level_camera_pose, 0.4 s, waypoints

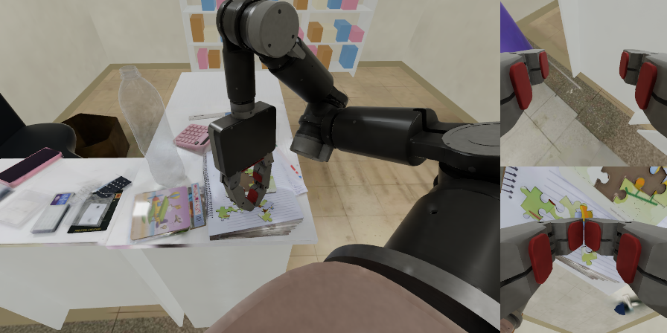R 2 510 374, 6 99 -9, 76 1 65, 9. L -716 757 87, -50 68 54, 74 2 67, 105. Base. Head -44 45. Camera 532, 0 70 71, 100 0 0
R501627343506599491576501565009 L321689272450568554574502567105 B500500500 E500500

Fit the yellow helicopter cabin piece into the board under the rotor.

R500628343506599491576501565008 L321689272450567554574502567106
